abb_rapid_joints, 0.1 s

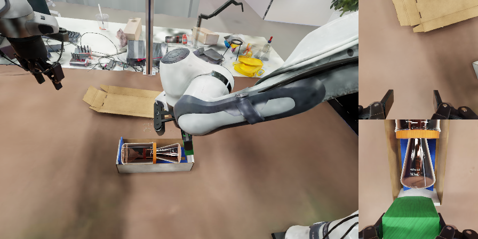R joints 39 15 11 -117 -12 120 -33, 358 -136 164, -3 -24 -97, 100 -1 -2, 73. L joints -23 1 2 -119 1 120 4, 515 341 281, 0 0 -100, -41 -91 0, 64. Camera 3 2 717, 63 -16 -76, -9 -99 13
T_ROB_R: MoveAbsJ [39.3,14.8,11.4,-117.4,-12.3,119.5,-32.6], vmax, fine, tool0;
T_ROB_R: g_MoveTo 72.9;
T_ROB_L: MoveAbsJ [-22.5,0.6,1.7,-119.4,0.8,120.2,3.5], vmax, fine, tool0;
T_ROB_L: g_MoveTo 64.0;

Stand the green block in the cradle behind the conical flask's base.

T_ROB_R: MoveAbsJ [40.2,17.1,11.1,-117.1,-14.9,121.5,-29.9], vmax, fine, tool0;
T_ROB_R: g_MoveTo 33.3;
T_ROB_L: g_MoveTo 64.5;
